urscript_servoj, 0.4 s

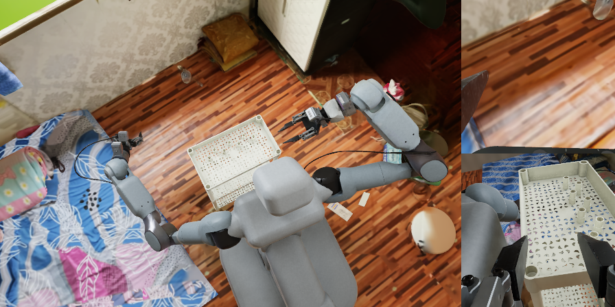R joints 158 21 -146 118 107 -39 -70, 198 -99 894, 3 93 -38, 100 -4 -1, 43. L joints 39 -45 -31 -70 -15 35 46, 661 456 378, 75 -30 -59, -37 -93 -1, 101. Camera -99 204 2017, 27 -10 -96, -39 -92 -2
servoj([2.7625, 0.3603, -2.5538, 2.0580, 1.8715, -0.6874, -1.2144]) # right
rq_move(147) # right
servoj([0.6884, -0.7828, -0.5342, -1.2189, -0.2591, 0.6113, 0.8116]) # left
rq_move(0) # left

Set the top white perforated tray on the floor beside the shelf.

servoj([2.8026, 0.4747, -2.5840, 2.1373, 1.9970, -0.6132, -1.1648]) # right
rq_move(150) # right
